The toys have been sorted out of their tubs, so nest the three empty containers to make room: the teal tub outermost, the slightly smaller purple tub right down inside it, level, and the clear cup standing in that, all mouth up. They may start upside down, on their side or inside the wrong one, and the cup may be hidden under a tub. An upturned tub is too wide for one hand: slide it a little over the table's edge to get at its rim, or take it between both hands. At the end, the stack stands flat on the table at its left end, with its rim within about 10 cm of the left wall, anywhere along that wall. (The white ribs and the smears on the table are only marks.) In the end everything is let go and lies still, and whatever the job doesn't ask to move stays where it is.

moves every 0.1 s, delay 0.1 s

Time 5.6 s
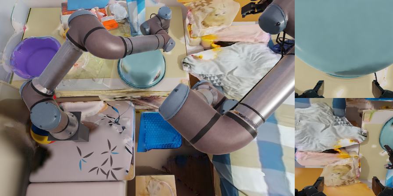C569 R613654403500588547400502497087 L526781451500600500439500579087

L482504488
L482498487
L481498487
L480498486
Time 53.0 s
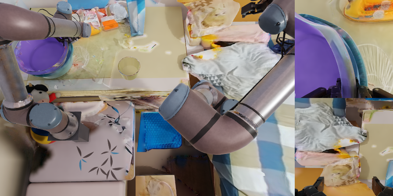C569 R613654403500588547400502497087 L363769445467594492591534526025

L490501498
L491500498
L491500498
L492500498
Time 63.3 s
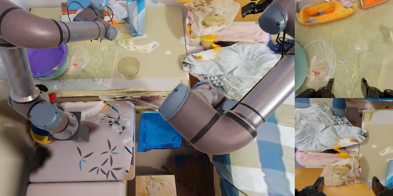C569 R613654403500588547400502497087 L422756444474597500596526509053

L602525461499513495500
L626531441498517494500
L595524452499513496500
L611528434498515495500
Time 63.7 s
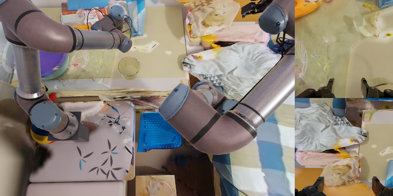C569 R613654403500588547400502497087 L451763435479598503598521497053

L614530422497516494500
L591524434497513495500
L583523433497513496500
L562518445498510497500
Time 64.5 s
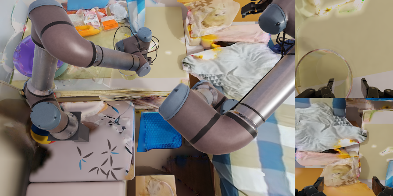C569 R613654403500588547400502497087 L489772410486599503597514478053

L502502496
L501502498
hold
hold
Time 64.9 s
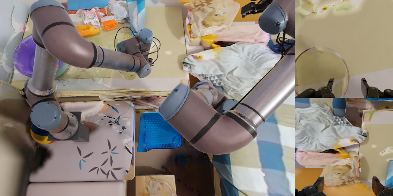C569 R613654403500588547400502497087 L490773409486599503597514478053

hold
hold
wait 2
L497520501
L491556501
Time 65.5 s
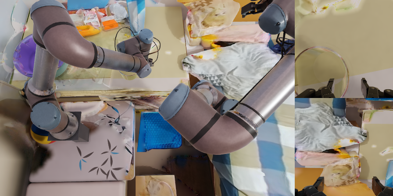C569 R613654403500588547400502497087 L490773409486599503597514478053

L486575500
L486566500
L489548499
L493527499
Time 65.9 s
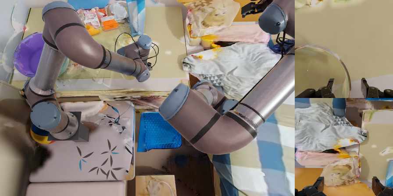C569 R613654403500588547400502497087 L488787409486599503597514478053

L496514500
L497507500
L498503500
L499501500
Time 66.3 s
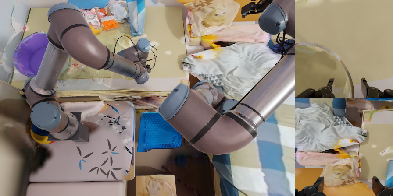C569 R613654403500588547400502497087 L487792409486599503597514478053

hold
hold
hold
L500499500500500500460
L500499500500500500460
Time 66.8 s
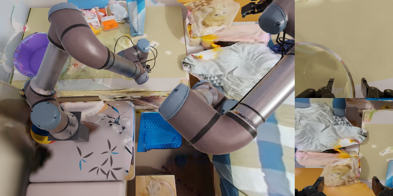C569 R613654403500588547400502497087 L487792409486599503597514478053

L500499500500500500460
hold
L500499500500500500463
L500499500500500500479
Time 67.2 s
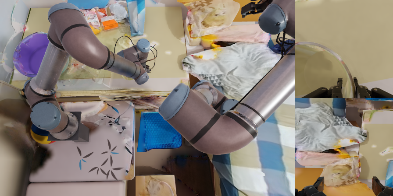C569 R613654403500588547400502497087 L487792409486599503597514478017

L501499500500500500488
L500500500500500500488
hold
hold
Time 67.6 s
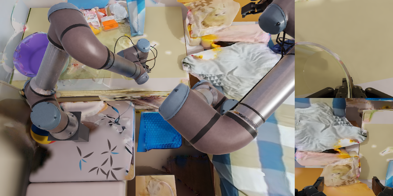C569 R613654403500588547400502497087 L487792409486599503596514478005

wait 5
L500485500
L500470500
L487455503
L473444506
L459438509
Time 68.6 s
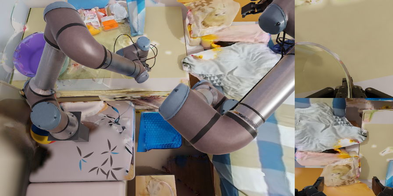C569 R613654403500588547400502497087 L486786409486599503597514478005

L450435511
L446434511
L443434511
L442434511
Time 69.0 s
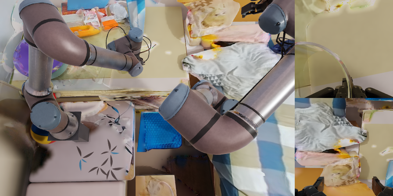C569 R613654403500588547400502497087 L476771411486599503597514478005

L442434511
L442433512
L442433512
L455449509
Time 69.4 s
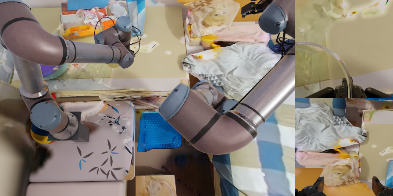C569 R613654403500588547400502497087 L462755414486599503597514478005

L469465505
L482481502
L490491501
L495496500
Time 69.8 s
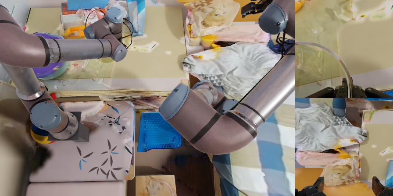C569 R613654403500588547400502497087 L453745415486599503597514478005

L497498500
hold
hold
hold
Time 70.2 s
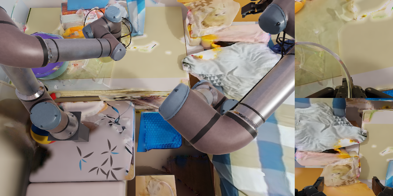C569 R613654403500588547400502497087 L453744415486599503597514478005

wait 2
L496501504500499500496
L483502514500496499496
L463503529500491499496
L437504546500485499496
L409505560500479499496
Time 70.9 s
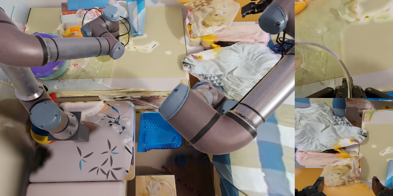C569 R613654403500588547400502497087 L448745418486599502597514481005

L381507568500474499496
L400506554500478500496
L381507553500475500496
L364508549500473499496
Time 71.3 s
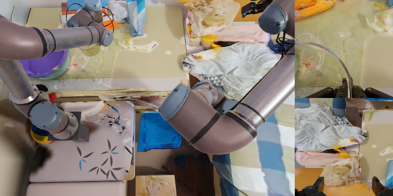C569 R613654403500588547400502497087 L424746431487599500599513499005

L388507537500478499496
L368508533500475499496
L402506521500482499496
L382507517500479500496
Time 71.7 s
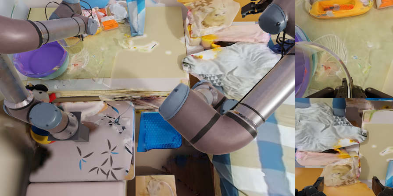C569 R613654403500588547400502497087 L395747440487599497597513519005

L368508510500477500496
L392507506500481500496
L383507500500479500496
L387507494501480500496
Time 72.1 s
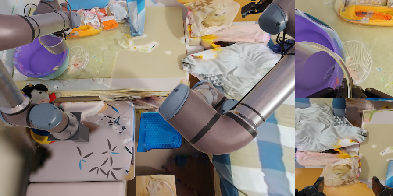C569 R613654403500588547400502497087 L367749442488599495593513536005

L394507490501481499496
L414506490501485499496
L441504492500490500496
L465503495500494500496
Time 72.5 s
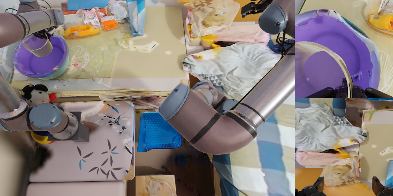C569 R613654403500588547400502497087 L342750439489599493586513549005

L482501498
L492501499
L496501500
hold
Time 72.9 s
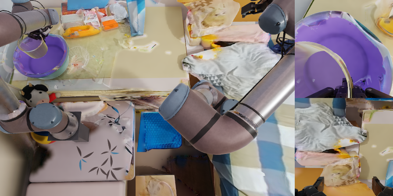C569 R613654403500588547400502497087 L336751438490599493584513552005

hold
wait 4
L501516502
L502553504
L502588503
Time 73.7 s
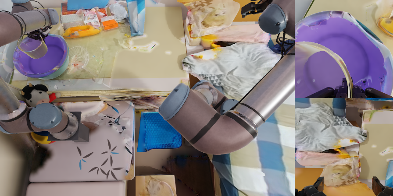C569 R613654403500588547400502497087 L335752438490599493584513553005

L503597500
L502579499
L502553497
L501529498
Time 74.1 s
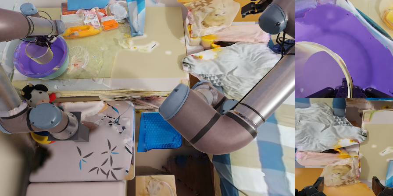C569 R613654403500588547400502497087 L336774439489599493584513553005

L501514498
L501507499
L501503499
hold
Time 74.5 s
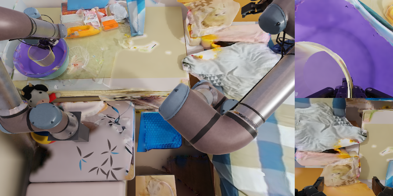C569 R613654403500588547400502497087 L336777439489599493584513553005

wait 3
L500500500
L500501501
L500502501
L500503501
L500504501
L500504501
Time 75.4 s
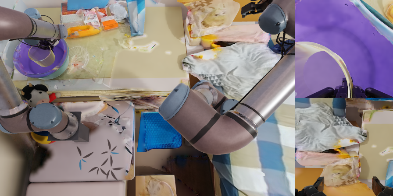C569 R613654403500588547400502497087 L336778438490599493584513553005

L500504501
L500504501
L500504500
L500504500
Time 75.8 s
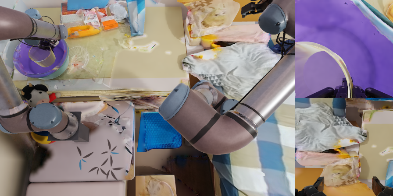C569 R613654403500588547400502497087 L336779438490599493584513553005

L500505500
L500505500
L500505500
L500505500
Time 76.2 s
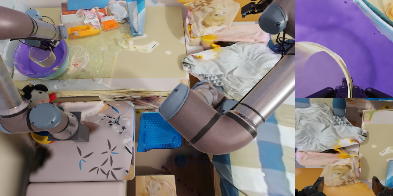C569 R613654403500588547400502497087 L336780439490599493584513553005

L500500500
L500500500
L500499500
L500498499
L500497499
L500496500
L500495500
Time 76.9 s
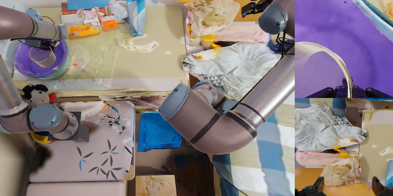C569 R613654403500588547400502497087 L336780438490599493584513553005

L500495501
L500496501
L500497501500500500540
L500497501501500500540
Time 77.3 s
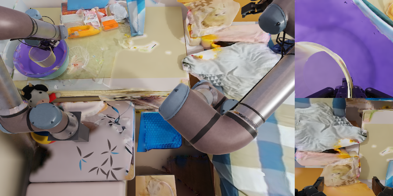C569 R613654403500588547400502497087 L336779438490599493584513553005

L500497501501500500540
L500497501501500500540
L500497501500500500534
L500497500500500500518
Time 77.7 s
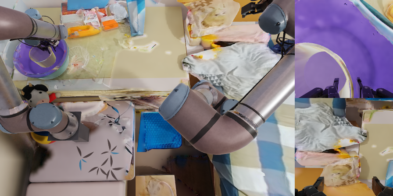C569 R613654403500588547400502497087 L336779439490599493584512553040

L501487501500500500508
L502476502500500500508
L504465503
L505458503
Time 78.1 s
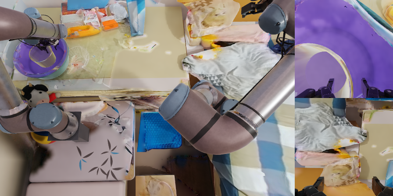C569 R613654403500588547400502497087 L337775439490599493584512553053

L518449502
L532442501
L544437500
L552433500
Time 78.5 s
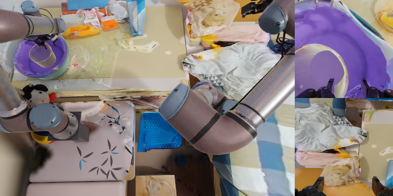C569 R613654403500588547400502497087 L342762440490599494584512553053

L557431499
L559430499
L560430499
L546447499
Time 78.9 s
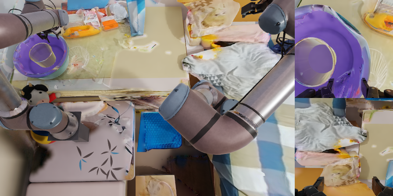C569 R613654403500588547400502497087 L355746440490599494584512553053

L546447499
L547446499
L551440499
L541452499
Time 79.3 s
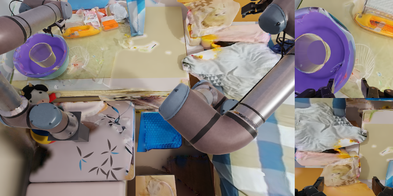C569 R613654403500588547400502497087 L367732441490599494584512553053

L529466499
L517480499
L508490499
L503496500
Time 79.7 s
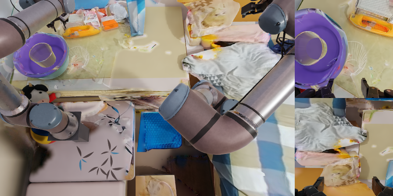C569 R613654403500588547400502497087 L374724441490599494584512553053

hold
L497503500
L497504500
L497505500
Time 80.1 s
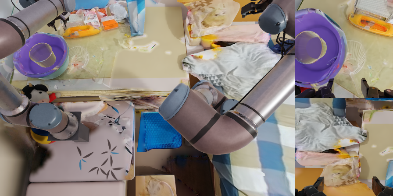C569 R613654403500588547400502497087 L375723441489599493584512553053

L497505500
L498504500
L499503500
hold
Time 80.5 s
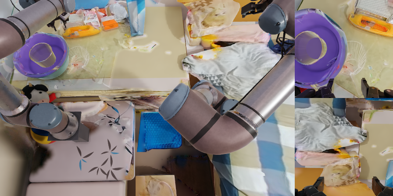C569 R613654403500588547400502497087 L374724441490599494584512553053

hold
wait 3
L501502500500499500500
L501510501501495500500
L502523503502489500500
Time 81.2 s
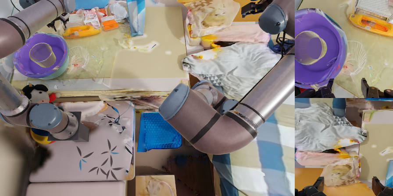C569 R613654403500588547400502497087 L374724441490599493584512553053

L503539504503482500500
L504555504504475500500
L504568502505469500500
L504578499505463499500
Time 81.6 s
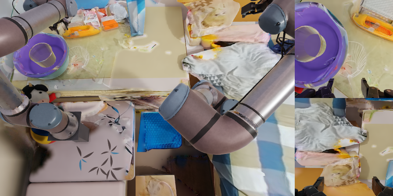C569 R613654403500588547400502497087 L374732442490599494576511564053

L504585495506459499500
L503588490506457499500
L502588485506455499500
L501585481506456499500
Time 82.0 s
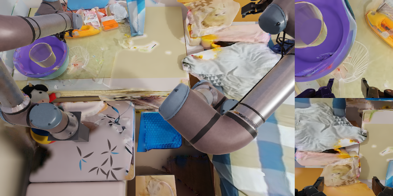C569 R613654403500588547400502497087 L376754441492600496548507588053

L500579478506457498500
L500571477505460498500
L499561477505465498500
L499549480504471499500
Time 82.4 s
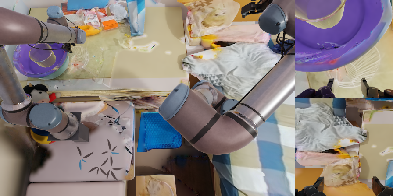C569 R613654403500588547400502497087 L376773436494600499515502599053

L499535484503479499500
L499522489501486499500
L500513493501492499500
L500506496500496500500
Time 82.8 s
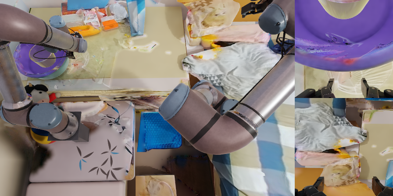C569 R613654403500588547400502497087 L376780432495600500499500600053

L500503498
hold
hold
hold
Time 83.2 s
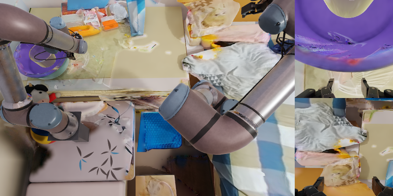C569 R613654403500588547400502497087 L376781432495600500496500600053

L494501500
L488500500
L482500500
L478500501
L482500501
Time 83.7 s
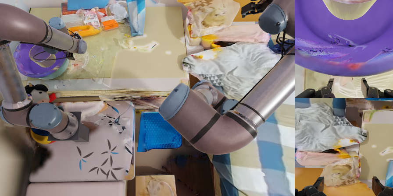C569 R613654403500588547400502497087 L374782431495600499496500600053

L481499502
L480499502
L478499502
L476499501
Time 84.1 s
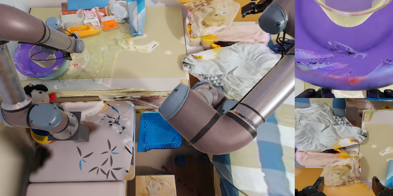C569 R613654403500588547400502497087 L369782431495600499496500600053

L475499501
L479500501
L481500501
L483500501
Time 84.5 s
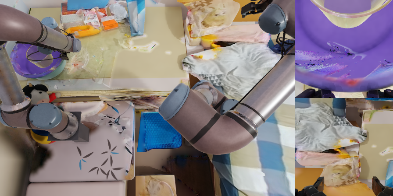C569 R613654403500588547400502497087 L364782431495600500496500600053

L492493500
L501487500
L511469500
L519451501
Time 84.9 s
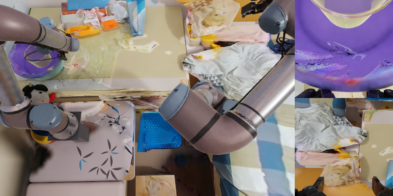C569 R613654403500588547400502497087 L361780431495600499496501600053

L524437501
L527428501
L528423501
L529420501
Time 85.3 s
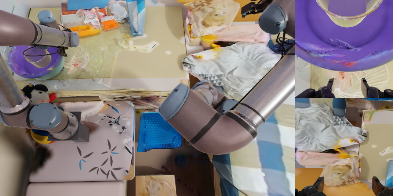C569 R613654403500588547400502497087 L366768431495600499496501600053

L529419500
L530419500
L530419500
L530419500
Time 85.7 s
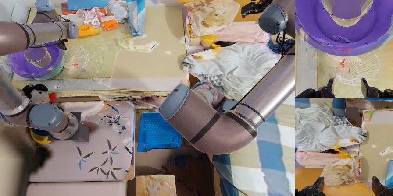C569 R613654403500588547400502497087 L374747432495600499496501600053

L523438500
L515456500
L509474500
L504486500
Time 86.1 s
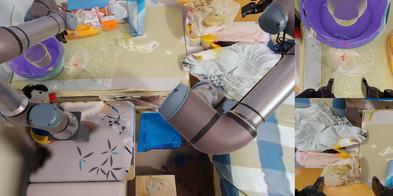C569 R613654403500588547400502497087 L379734432494600499496501600053

L502492500
L501495501
L501497501
L501498501
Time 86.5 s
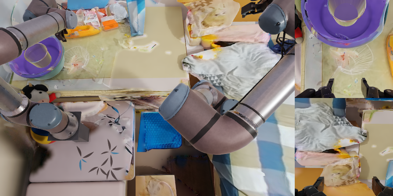C569 R613654403500588547400502497087 L380732432495600499496500600053

hold
hold
hold
hold
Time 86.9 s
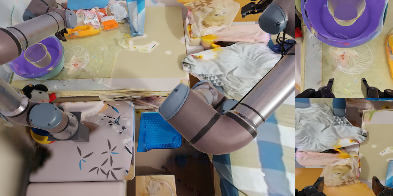C569 R613654403500588547400502497087 L380731432495600500496500600053

hold
hold
hold
hold
